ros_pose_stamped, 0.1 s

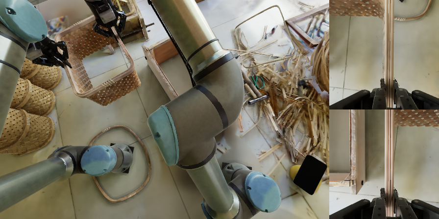R 500 304 325, 0 1 -100, -62 78 1, 13. L 349 493 322, 0 -1 -100, -62 78 -1, 13. Camera 85 -1 759, 28 13 -95, 16 -98 -9
right_pose: {position: {x: 0.5000, y: 0.3041, z: 0.3247}, orientation: {x: -0.330, y: 0.944, z: 0.004, w: 0.003}}
right_gripper: {position: 0.0131}
left_pose: {position: {x: 0.3490, y: 0.4929, z: 0.3222}, orientation: {x: 0.330, y: -0.944, z: 0.004, w: 0.000}}
left_gripper: {position: 0.0131}

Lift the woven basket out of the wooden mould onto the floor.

right_pose: {position: {x: 0.4942, y: 0.3305, z: 0.2677}, orientation: {x: -0.330, y: 0.944, z: 0.002, w: 0.002}}
right_gripper: {position: 0.0000}
left_pose: {position: {x: 0.3415, y: 0.5209, z: 0.2666}, orientation: {x: 0.330, y: -0.944, z: 0.002, w: 0.002}}
left_gripper: {position: 0.0002}
